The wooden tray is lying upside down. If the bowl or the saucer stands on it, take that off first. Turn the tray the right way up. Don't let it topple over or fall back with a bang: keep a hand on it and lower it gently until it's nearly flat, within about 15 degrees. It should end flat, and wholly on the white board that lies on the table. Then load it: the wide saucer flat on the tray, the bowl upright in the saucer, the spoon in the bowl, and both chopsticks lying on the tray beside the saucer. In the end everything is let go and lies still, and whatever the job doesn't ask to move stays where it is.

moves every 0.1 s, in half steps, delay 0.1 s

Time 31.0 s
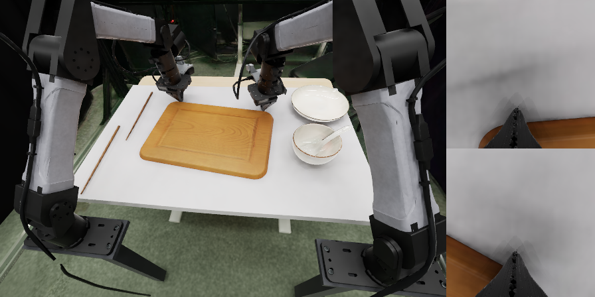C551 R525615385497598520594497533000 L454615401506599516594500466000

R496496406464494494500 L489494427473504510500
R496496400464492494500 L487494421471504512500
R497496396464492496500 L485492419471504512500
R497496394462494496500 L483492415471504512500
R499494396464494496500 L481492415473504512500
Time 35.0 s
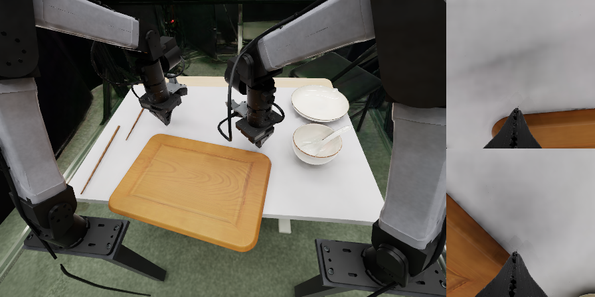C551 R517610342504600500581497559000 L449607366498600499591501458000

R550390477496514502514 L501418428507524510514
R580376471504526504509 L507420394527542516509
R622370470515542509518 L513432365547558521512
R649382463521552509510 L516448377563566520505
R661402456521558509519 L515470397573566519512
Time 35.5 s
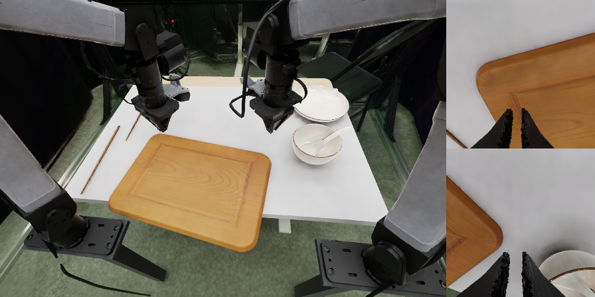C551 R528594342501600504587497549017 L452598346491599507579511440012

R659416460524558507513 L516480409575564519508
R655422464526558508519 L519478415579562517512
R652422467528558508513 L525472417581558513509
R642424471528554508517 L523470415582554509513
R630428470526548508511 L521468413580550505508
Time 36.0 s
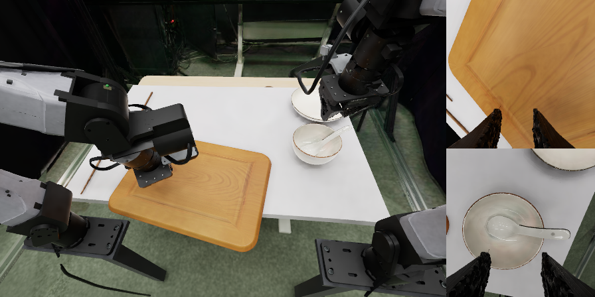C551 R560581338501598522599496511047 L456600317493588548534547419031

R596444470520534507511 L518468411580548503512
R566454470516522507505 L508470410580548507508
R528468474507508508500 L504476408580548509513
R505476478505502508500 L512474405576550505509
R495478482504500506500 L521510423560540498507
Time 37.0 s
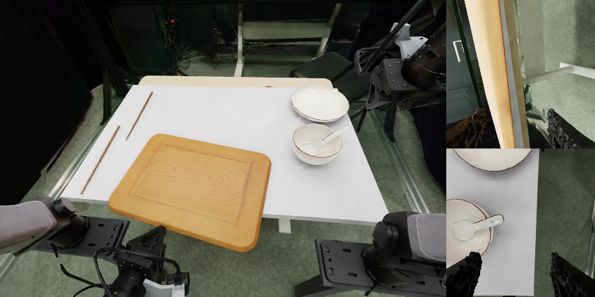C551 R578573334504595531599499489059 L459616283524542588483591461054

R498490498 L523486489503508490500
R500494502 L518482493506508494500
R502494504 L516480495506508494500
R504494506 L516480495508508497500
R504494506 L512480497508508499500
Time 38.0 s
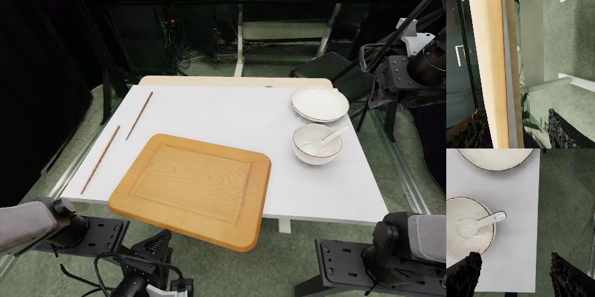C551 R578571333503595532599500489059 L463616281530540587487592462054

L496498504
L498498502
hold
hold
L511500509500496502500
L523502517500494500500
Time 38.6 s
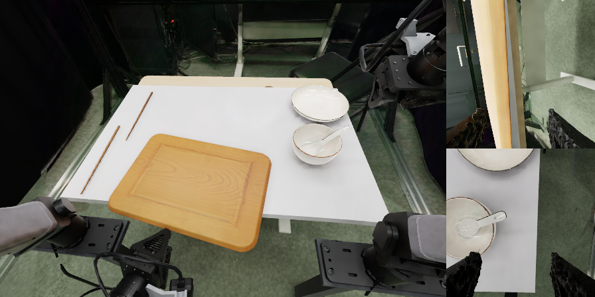C551 R578571333503595532599500489059 L463615281530540587486592463054

L540504529500492500500
L556506532498492498500
L558510532494496496500
L556512532493500492500
L546510527493504490500
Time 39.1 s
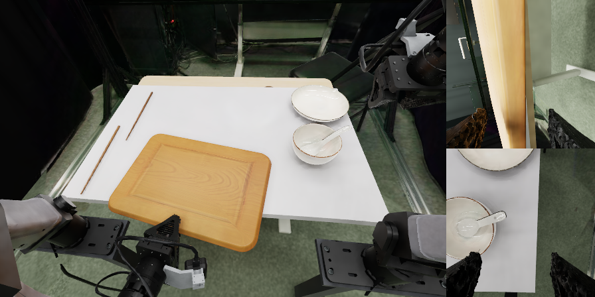C551 R578571333503595532599500489059 L467615290521538590485592464054

L539508524493506490500
L531504510495506490495
L528500498493506488495
L527490490493504486482
L521480487493504486485
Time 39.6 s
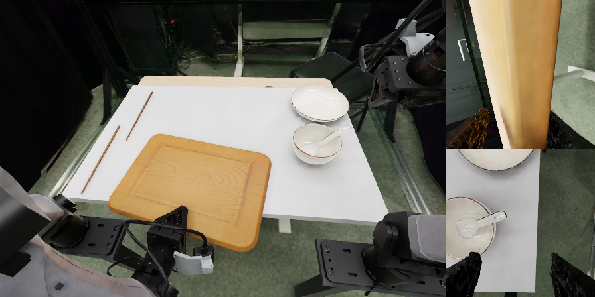C551 R578571333503595532599500489059 L470615294521539590483592464047

L519454491495502488481
L516430497497502490488
L516402507498502494487
L515386517500502498493
L517394521502502500493
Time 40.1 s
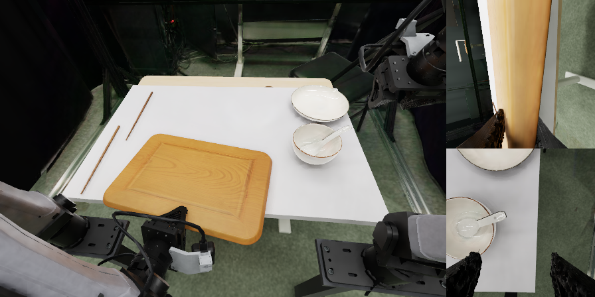C551 R578571333503595532599500489059 L471605294524541588489591460021

L517408523
L515442515506502502482
L514468507508504501483
L512488499502502500488
L510502493496500502490
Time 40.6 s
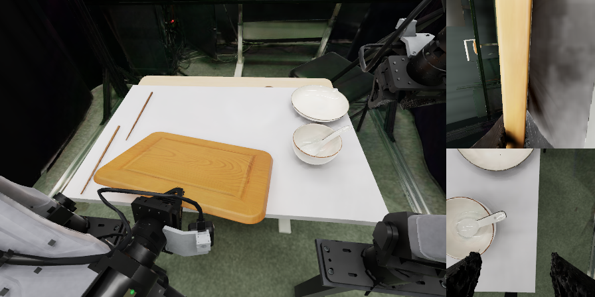C551 R578571333503595532599500489059 L472592298524539589489592463011

L510502493496500502490
L510502493496500502490
L510502493
L510502493
L510502493
L508504495
L504506496
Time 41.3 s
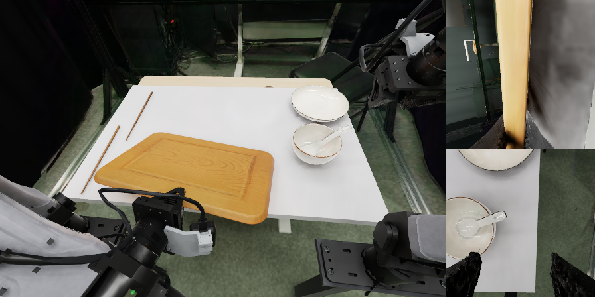C551 R578571333503595532599500489059 L473591297524539589489592463011

L502508496
L500508496
L500508496
L500508496
L500508498
L500508498
L500508498
L500508498
L500508498
L500506498
L500506498
L500504498
L500504498
L500504498
L498504498
L500498500
L500492502494500502490
L502476506488500503490
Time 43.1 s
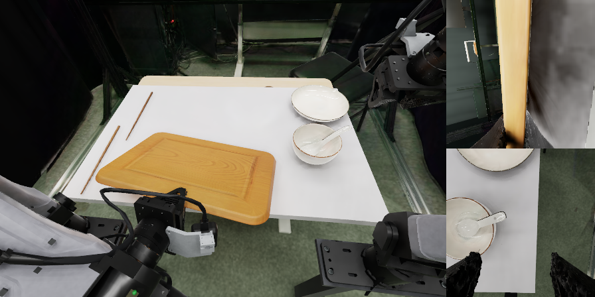C551 R578571333503595532599500489059 L474591297525539589489592463011

L501462510484500505490
L501436516474498502490
L501416522470496500490
L500394528464490492490
L500378532463484482490
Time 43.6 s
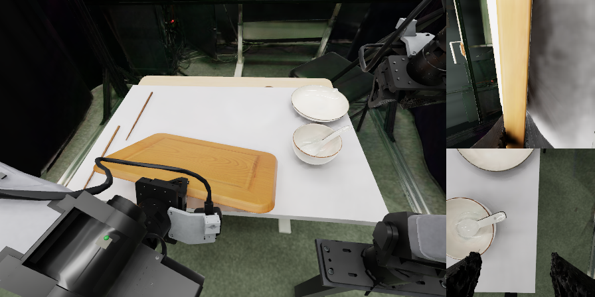C551 R578571333503595532599500489059 L476583300523551583486586451010

L493364540462474470490
L489354547462464460491
L476346559463456450491
L466344568465452446491
L451348579469446444491
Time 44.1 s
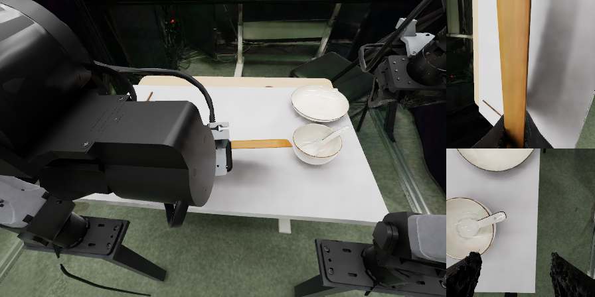C551 R578571333503595532599500489059 L479562305520573565505565424010

L443350583473442444491
L439362584478436442491
L437374582478430438491
L439392578478424434491
L443404575476418430491
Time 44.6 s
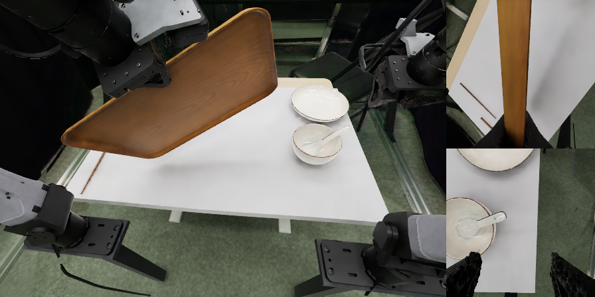C551 R578571333503595532599500489059 L474541320523583551544538419010

L453422573477412426491
L463434574477408424491
L479452579475402422491
L493460584475398420491
L508470591477394418491
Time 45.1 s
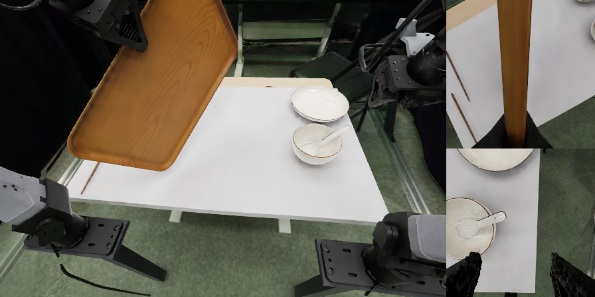C551 R578571333503595532599500489059 L465535333525586544584504446010

L522474598483390415491
L534482602487388415491
L538494605487386417491
L540504603489388419491
L540508601493388421491
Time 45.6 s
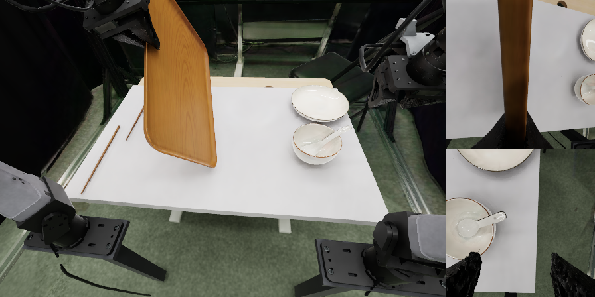C551 R578571333503595532599500489059 L466542346526587541595470502010

L538504593501392422491
L539498589505394422491
L535494582513402423491
L529490578519408425491
L518488565526418432491
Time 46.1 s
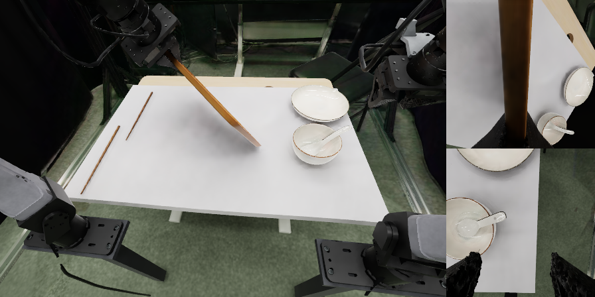C551 R578571333503595532599500489059 L472558355528586542572452550010

L509476555532426434491
L499464542542440439491
L494464532548450445491
L490468527551460451491
L488472525553464455491
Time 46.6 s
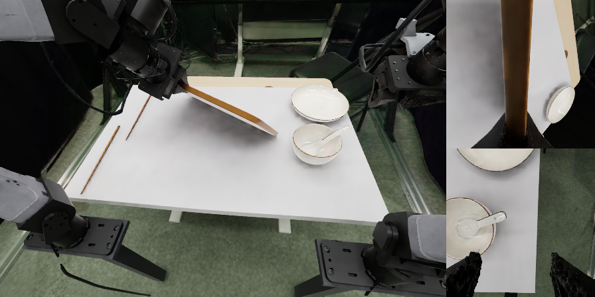C551 R578571333503595532599500489059 L472572354533579551548439563010

L485480521553466459491
L479488517553468461491
L475500514550468463491
L471510510546470465491
L471520512544470467491
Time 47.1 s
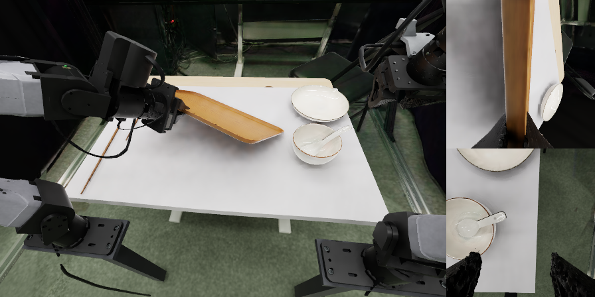C551 R578571333503595532599500489059 L471583349542564565538423552010

L471526512540470468491
L475516516536472470491
L479508521532472474491
L482478529528474476491
L484456531524474475492
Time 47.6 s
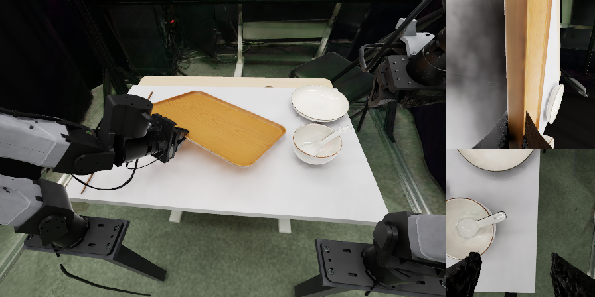C551 R578571333503595532599500489059 L468599345545553572532416543009

L486444533521474477492
L486442533521474477492
L486442533519474477492
L486442533519474477492
L486444533519474477492
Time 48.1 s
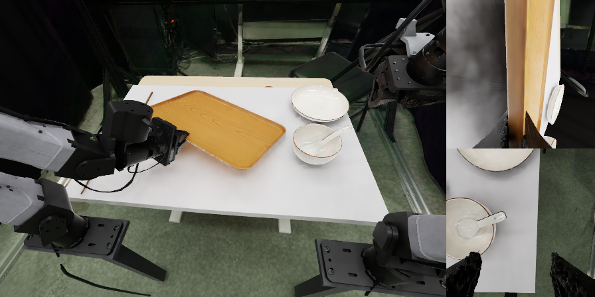C551 R578571333503595532599500489059 L468600345544552573532415542009

L488444531519476477492
L494444528517482477492
L502444524515486479492
L511448519513492479492
L513458515511496483492
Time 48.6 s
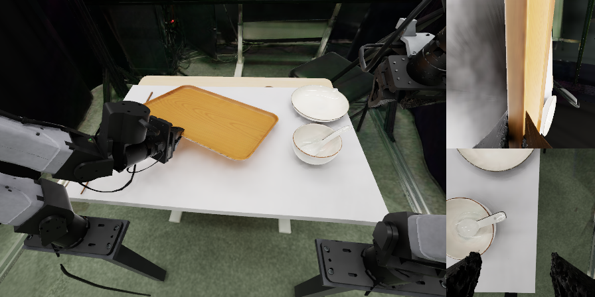C551 R578571333503595532599500489059 L465597347538547579525412540009

L513472509507500488492
L512484505504504494492
L510492503
L508496501
L508498501
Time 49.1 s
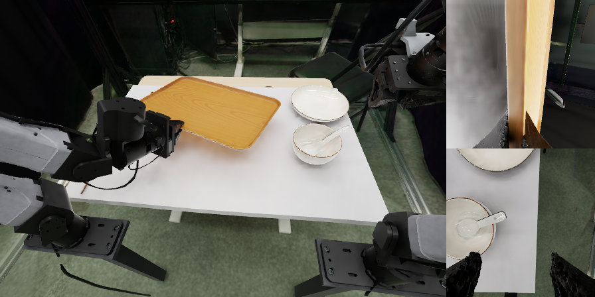C551 R578571333503595532599500489059 L466593349539541582519409537009

L506500498
L506500498
L506500498
L506500498
L506500500
hold
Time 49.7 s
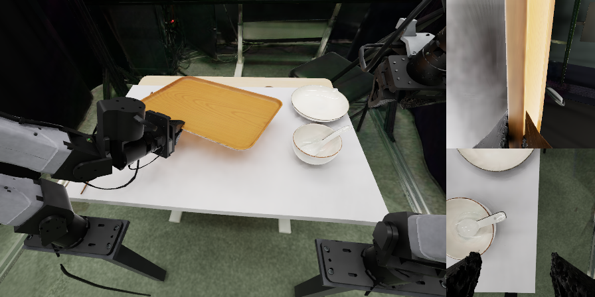C551 R578571333503595532599500489059 L466593348541541581519409537009

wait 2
L498504498
L498504500
L494518494498498504492
L493532490496498506492
L489544487494498508492
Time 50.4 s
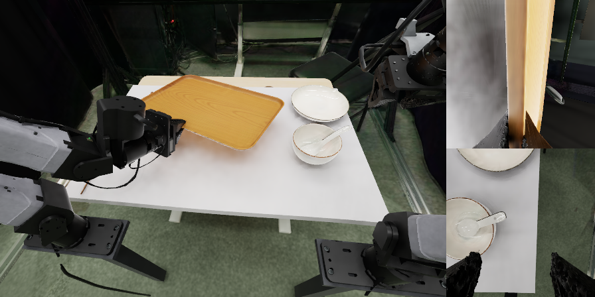C551 R578571333503595532599500489059 L467593349542541581519409536009

L487552485493498510492
L483550483492496507492
L481548483492496507492
L479540485492494507505
L479536487492494505500
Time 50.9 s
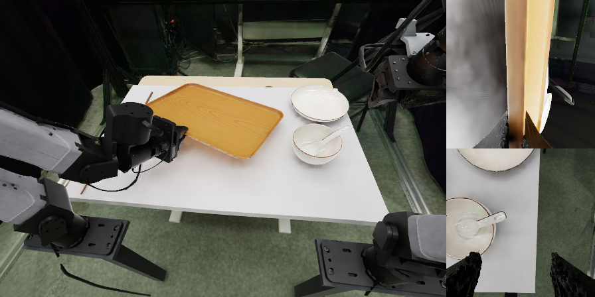C551 R578571333503595532599500489059 L467598348541546579524411539009

L479534487490494505514
L479536487488494507505
L477552487479494515515
L475566484471494522509
L475576484462496528518
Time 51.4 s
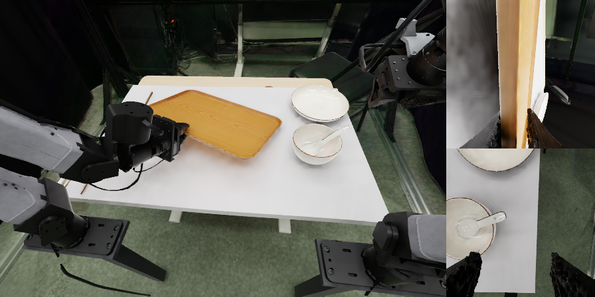C551 R578571333503595532599500489059 L469597348542544580520410539023

L469594478454498533511
L462604472452498535511
L458608465454498535505
L456600461460498532500
L456590461464498530500
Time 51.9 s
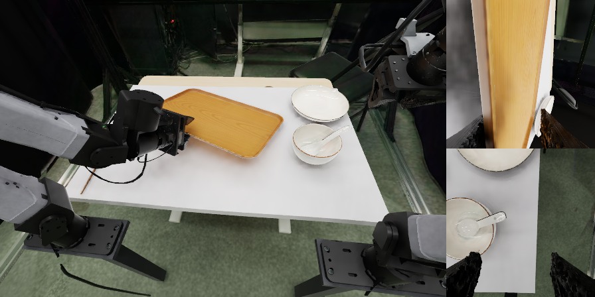C551 R578571333503595532599500489059 L471598351540552575523415547042

L453582451468498526500
L448580441470498526500
L440576428472498524500
L433574418474498524500
L431546422476498527500
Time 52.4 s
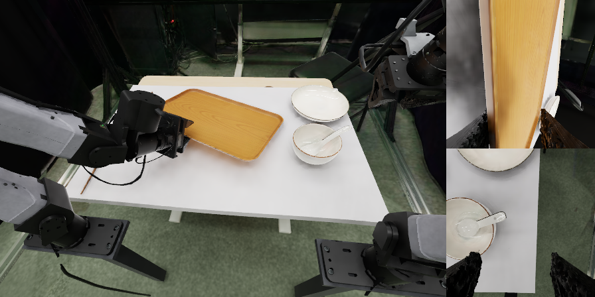C551 R578571333503595532599500489059 L470599348540555573524417550042

L428522433476494529500
L431504448476492531500
L437504458476492533500
L434548460471492540500
L429592457469494546500
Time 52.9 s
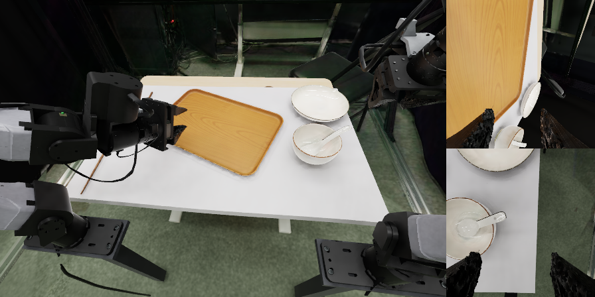C551 R578571333503595532599500489059 L470582343545549574517413547042

L431612458469494548500
L436604462471494542500
L440596464473494540500
L442592466476494539500
L446588467476496537500
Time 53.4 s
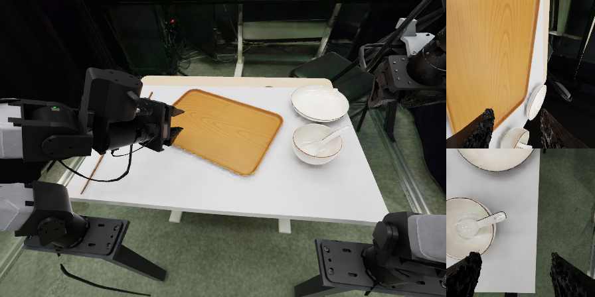C551 R578571333503595532599500489059 L468584342542554573521416550042

L450580469478496533500
L456572473480498529500
L465554478485500523500
L475536484489500517500
L483522489491500511500
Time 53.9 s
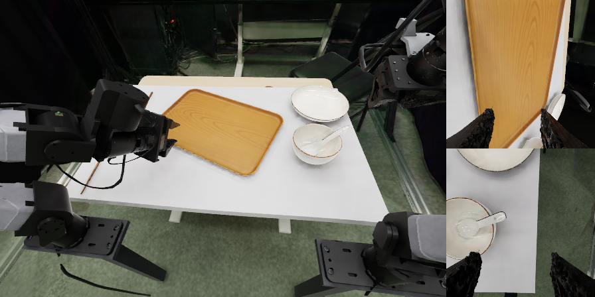C551 R578571333503595532599500489059 L463592339535563569529423556042

L488516493496500508500
L494508496
L498504498
hold
hold
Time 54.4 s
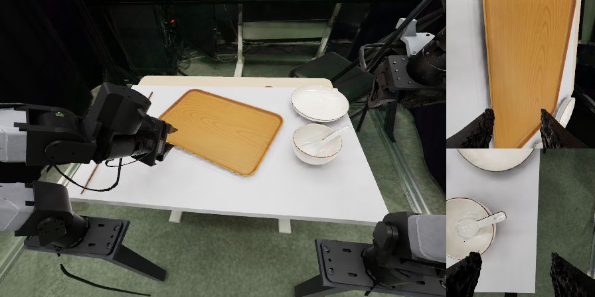C551 R578571333503595532599500489059 L461595338532567567532426559042

hold
R509512517499502510500 L491500513496510506500
R518524533497502520500 L478502529493518512500
R534546566496504538490 L461504552487536523500
R540556597497502554490 L458500563480558531500
R545564619500502566487 L461492576476578535493
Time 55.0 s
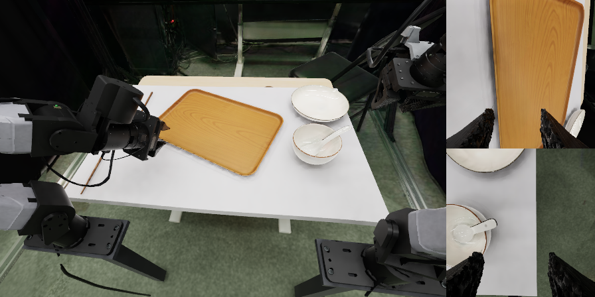C551 R584577337495596526598510483053 L452598344525573563539433563042

R544566629503502574492 L467488576474592534493
R538564629505502578487 L465492572472600536492
R534560624503502582491 L462496568472602536500
R515560609501502580490 L454498565470602536494
R492562588495502578494 L446500565468598536500
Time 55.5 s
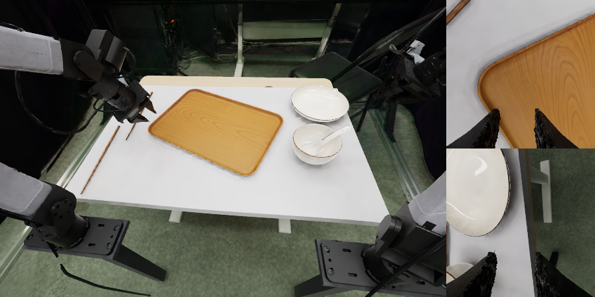C551 R601594365460587528585547476033 L438598365522590537577461551031

R457550547492500564500 L438502562466594538494
R435534520491500548500 L432504560464592538500
R436506496492500534500 L429516552466586538495
R448492493492500526500 L423528543465578540500
R453496489491498521500 L441542514470558530500
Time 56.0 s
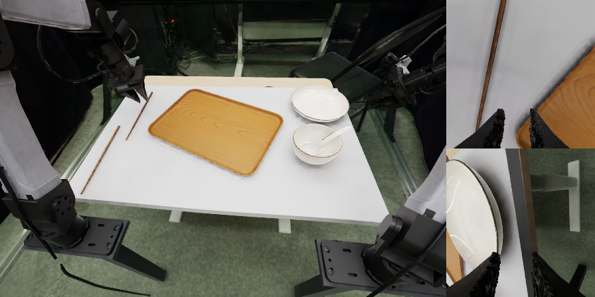C551 R602605376441576529572565476029 L426600386510599513599489510024

R457498487491498519500 L460550497477540519500
R459498485489498519500 L477532483483524509500
R459498485489500519500 L487514489490514503500
R463500486489500517500 L491504491492508499500
R473504486491500513500 L493504492492504499500
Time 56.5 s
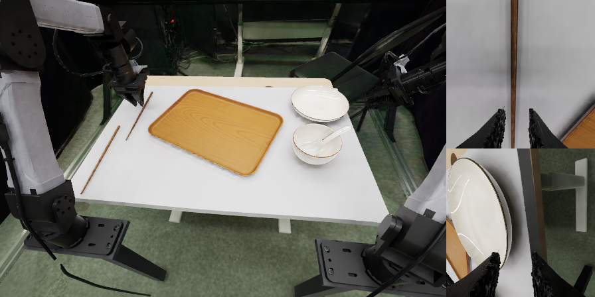C551 R599604377438573529569568477029 L421607388500600504600501491023

R485506487491500509500 L495504492492502498500
R495508490494500506500 L495504492492502498500
R500506494 L496502496494502498500
R502504498
R504500500
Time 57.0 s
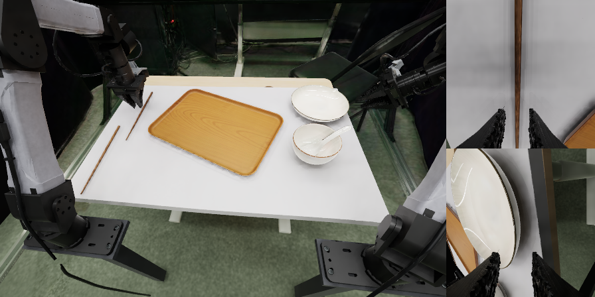C551 R596604375434570525565571474029 L420607387499600500599501489023

R504500500 L504498500
R504500502
R504500502
R504498502
R504498502
R504500502
R504500500
R504500500
hold
L500518500500498498500
L498534500500496498500
L498542502500496500495
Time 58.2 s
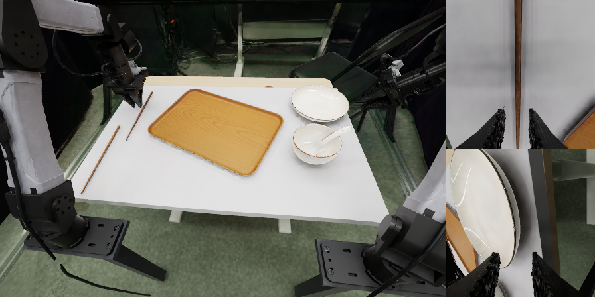C551 R596604375434570525565571474029 L419607387499600500599501489023

L500548502502496500495
L502540504
L502532506
L501526508506498500500
L501526508
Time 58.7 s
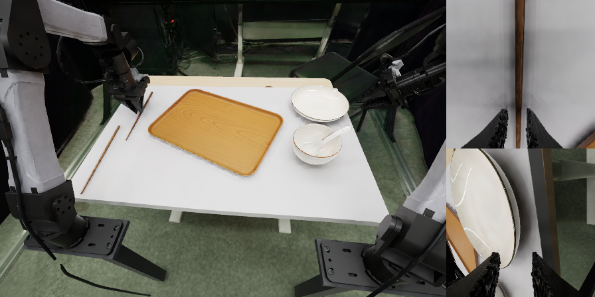C551 R596604375434570525565571474029 L419613386499600498599500489019

L502526506
L502526504
L502522502
L502520502
L502516502504498500493
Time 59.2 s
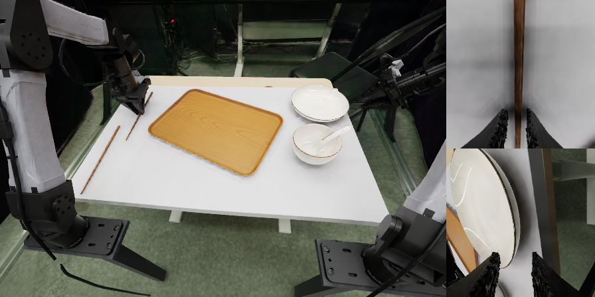C551 R596604375434570525565571474029 L419615386500600499599500489019

L500516502502498500493
L502518500502498500493
L504518498
L504518498
L506518498
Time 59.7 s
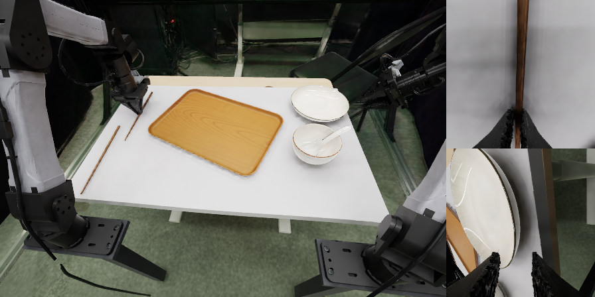C551 R596604375434570525565571474029 L419615387499600499599501490009

L504518498502498500491
L504518498500498500491
L502520498
L502520498
L502506498
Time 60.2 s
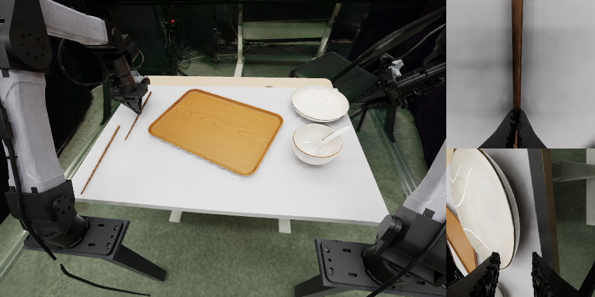C551 R596605375434571525566571474029 L418615387499600499599501490004

L502494498
L502472498
L502450498
L504436500
L504424502
L502434500
L502446496
L502454494
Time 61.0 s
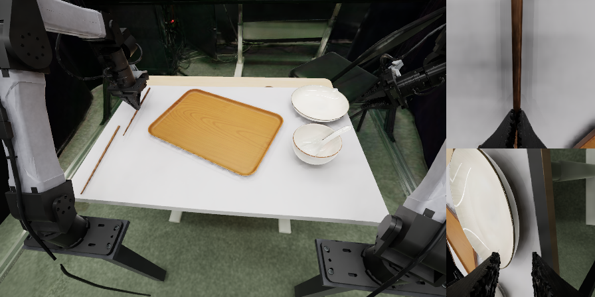C551 R596605375434571525566571474029 L418611388499600499600501490004

L502456496
L502456500506498498496
L504458502506498498496
L504464504508498499497
L502476504
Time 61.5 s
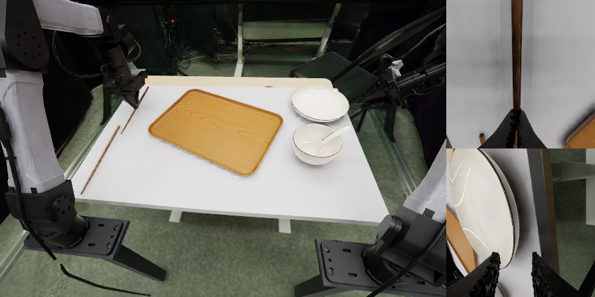C551 R596605375434571525566571474029 L419607387500600498600500491004

L502494500
L502504498
L500508498
L500508498
L500508498
L500508498
L500508498
L500508498
L500508498
L500508498
L500508498
L500506500
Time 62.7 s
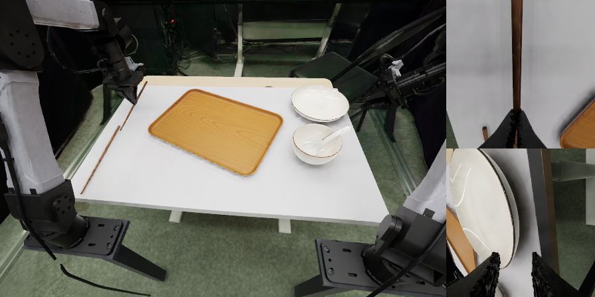C551 R596605375434571525566571474029 L419604387500600501600500492004

L500506500
L500504502
L502504502
L502504502
L502504502
L512504493500512500497
L523504485500524500497
L542502471500544500497
L554492465504560500496
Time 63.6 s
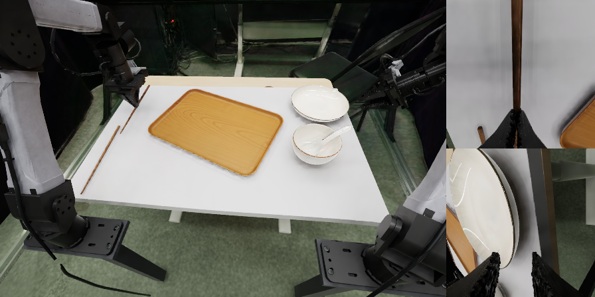C551 R596605375434571525566571474029 L421606384500600497599500486004

L567480462508576499497
L570468462512584497497
L572464464514590495497
L572470462512590495497
L573474460512592495497
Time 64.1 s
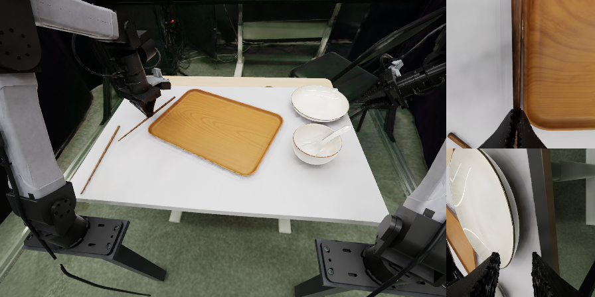C551 R596605375434571525566571474029 L435607373499600495582498443004

L575478459510592495497
L575476457510592495497
L575476459510592495496
L575476457510592495497
L573476456508592495497
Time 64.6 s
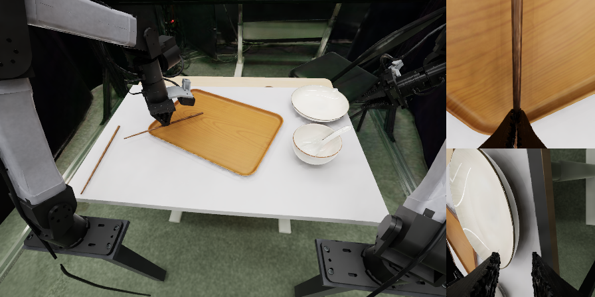C551 R596605375434571525566571474029 L451607361499600496537496407004

L573476454508592495497
L573476454508592495497
L573478452506592494497
L573480452506590494497
L558504466506574494497
